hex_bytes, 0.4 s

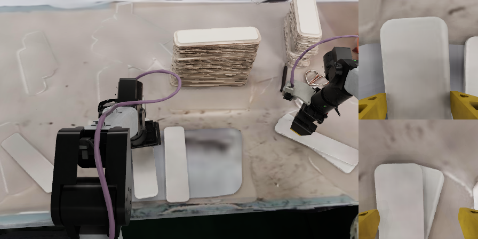R 347 719 585, -24 94 25, 53 -9 84, 77. L -104 722 510, 5 91 41, 99 -10 10, 57. Camera 769, 0 78 63, 100 0 0

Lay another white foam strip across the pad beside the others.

7E67C583E8517DE8342F47CE85D84C7D97BB86C723
